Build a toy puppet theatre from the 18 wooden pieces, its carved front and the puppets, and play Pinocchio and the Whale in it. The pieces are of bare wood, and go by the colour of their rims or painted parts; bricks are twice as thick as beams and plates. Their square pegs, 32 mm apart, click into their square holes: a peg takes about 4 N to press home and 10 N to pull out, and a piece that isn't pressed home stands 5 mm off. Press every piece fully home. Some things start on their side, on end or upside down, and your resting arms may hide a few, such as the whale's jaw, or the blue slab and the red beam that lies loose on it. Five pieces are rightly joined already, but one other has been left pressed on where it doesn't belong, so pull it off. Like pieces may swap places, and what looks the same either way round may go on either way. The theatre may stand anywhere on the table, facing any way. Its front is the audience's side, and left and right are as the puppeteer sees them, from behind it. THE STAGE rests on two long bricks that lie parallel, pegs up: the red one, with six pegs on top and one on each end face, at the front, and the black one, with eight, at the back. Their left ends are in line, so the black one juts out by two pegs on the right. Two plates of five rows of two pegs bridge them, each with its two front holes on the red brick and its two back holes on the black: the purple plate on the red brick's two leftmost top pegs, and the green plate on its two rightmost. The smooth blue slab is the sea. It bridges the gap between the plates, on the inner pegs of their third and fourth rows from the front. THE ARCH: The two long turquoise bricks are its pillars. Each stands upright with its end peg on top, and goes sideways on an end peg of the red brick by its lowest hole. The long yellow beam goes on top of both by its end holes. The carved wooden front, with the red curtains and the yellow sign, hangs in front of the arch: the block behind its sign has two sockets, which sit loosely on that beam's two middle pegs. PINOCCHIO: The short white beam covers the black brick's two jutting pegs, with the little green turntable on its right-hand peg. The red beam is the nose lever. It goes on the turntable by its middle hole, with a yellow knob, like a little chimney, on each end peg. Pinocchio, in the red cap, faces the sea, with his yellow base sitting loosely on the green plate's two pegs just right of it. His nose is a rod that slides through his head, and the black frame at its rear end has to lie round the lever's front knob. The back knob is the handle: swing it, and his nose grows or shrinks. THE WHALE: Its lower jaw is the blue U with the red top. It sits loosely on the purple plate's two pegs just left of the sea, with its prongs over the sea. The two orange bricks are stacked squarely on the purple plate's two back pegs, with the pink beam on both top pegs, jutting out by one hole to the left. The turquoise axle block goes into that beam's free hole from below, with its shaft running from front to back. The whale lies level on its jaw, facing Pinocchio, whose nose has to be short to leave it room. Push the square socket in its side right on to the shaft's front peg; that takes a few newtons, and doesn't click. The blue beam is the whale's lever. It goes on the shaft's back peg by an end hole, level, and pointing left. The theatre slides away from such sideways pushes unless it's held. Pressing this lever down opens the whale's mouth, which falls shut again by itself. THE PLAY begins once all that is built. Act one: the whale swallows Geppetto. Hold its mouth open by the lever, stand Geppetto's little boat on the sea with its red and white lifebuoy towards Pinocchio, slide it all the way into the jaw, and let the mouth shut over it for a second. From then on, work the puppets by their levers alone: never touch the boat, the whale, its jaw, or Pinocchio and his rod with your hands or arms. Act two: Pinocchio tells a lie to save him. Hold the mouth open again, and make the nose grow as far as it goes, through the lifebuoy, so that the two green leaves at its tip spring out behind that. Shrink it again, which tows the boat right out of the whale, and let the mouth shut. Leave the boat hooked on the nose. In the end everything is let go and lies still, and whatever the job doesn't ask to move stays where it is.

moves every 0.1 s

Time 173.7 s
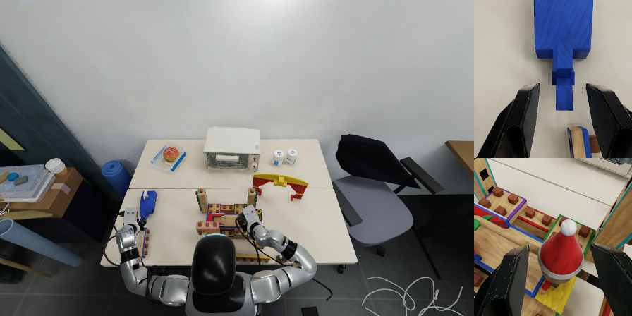C551 R508728353458550576587497550048e563711297 L390746355497571571600500505037e414717286

hold
hold
hold
hold
R503495495
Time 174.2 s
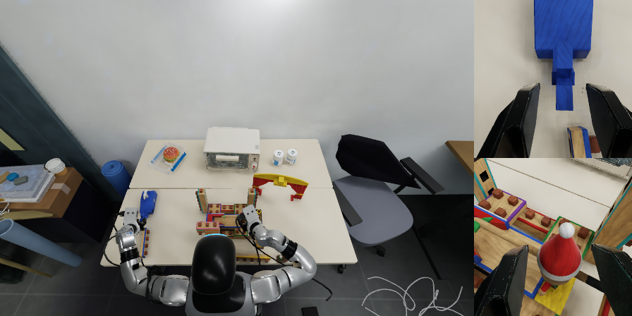C551 R508727353458550576587497550048e564711296 L390746355497571571600500505037e414717286

R505488490
R506483486
R506482486
R504484489501494504500
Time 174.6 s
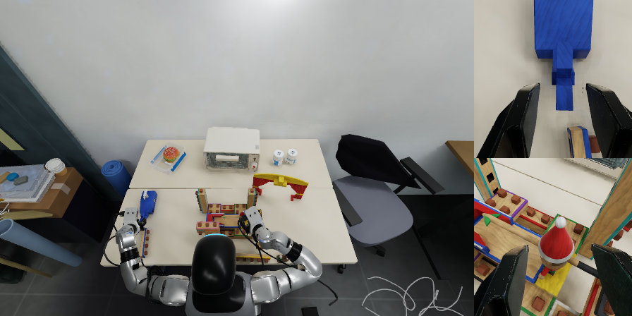C551 R510723348457551575586497551048e566707293 L390746355497571571600500505037e414717286

R503485492503489508500
R505480492506481513461
R509473491509476516461
R521474480508471517474
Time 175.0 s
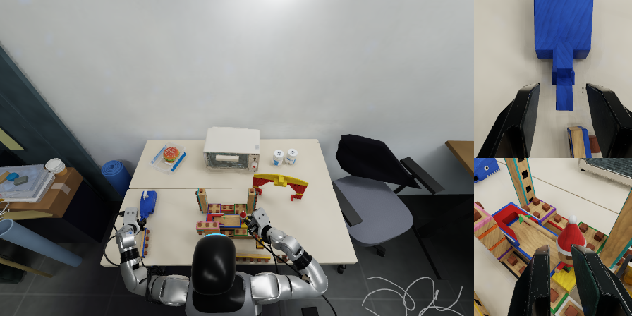C551 R511718343432539562570510571013e568708282 L390746355497571571600500505037e414717286

R530477469507468516493
R542492460505468505500
R547503455506468496500
R543519460504472488500
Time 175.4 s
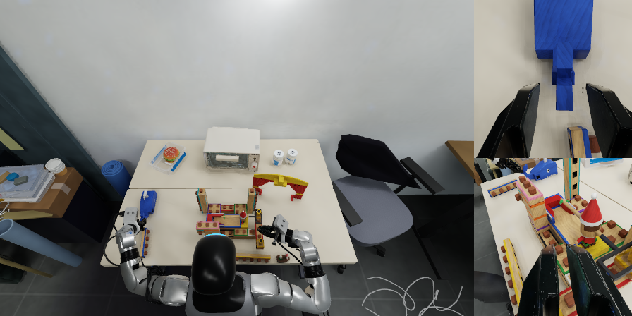C551 R525716329411531532537511592009e568710271 L390746355497571571600500505037e414717286

R537527467503477485500
R523532479504484487500
R512533487505489490500e500498495
R499525495505494495500e501496496
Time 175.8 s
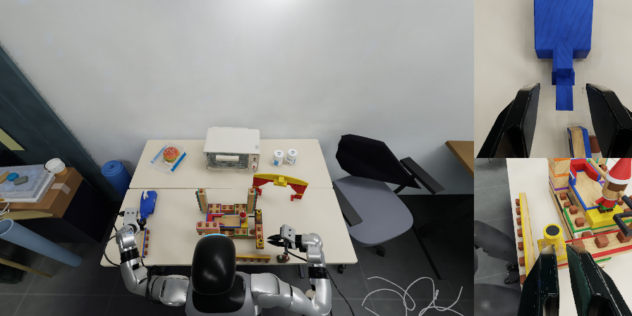C551 R532726322411542518520501598009e568710269 L390746355497571571600500505037e414717286

R493517498503496499500
R489510501
R488508501
R489506500500502500500e502493498
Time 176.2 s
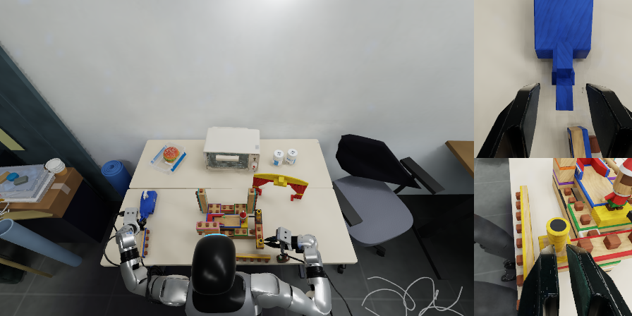C551 R529730322411542517518499598009e568709269 L390746355497571571600500505037e414717286

R490504500500503500500e502491495
R488501499499505501500
R487499501500506502500
R486499502500508501500
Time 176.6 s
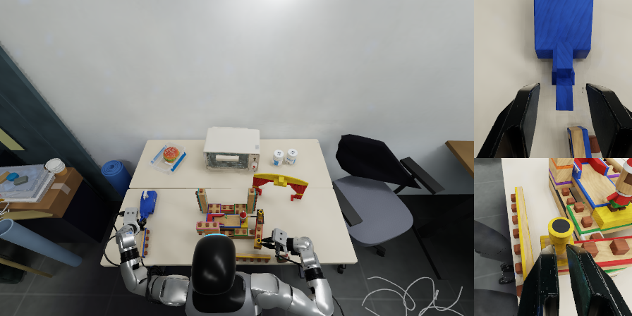C551 R526731322412543522524499597009e568707266 L390746355497571571600500505037e414717286

R486498503500510501500
R486499503500510501500
R486499504500510502500
R487499505500510502500
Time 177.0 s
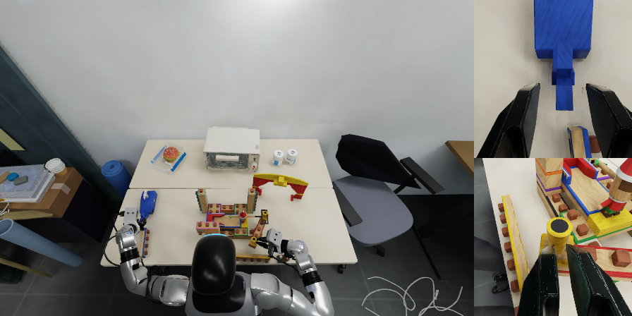C551 R521730324416543533535498594009e568707264 L390746355497571571600500505037e414717286

R488499505499510502500
R488500505498510501500
R489500505499509501500
R491501505499508501500
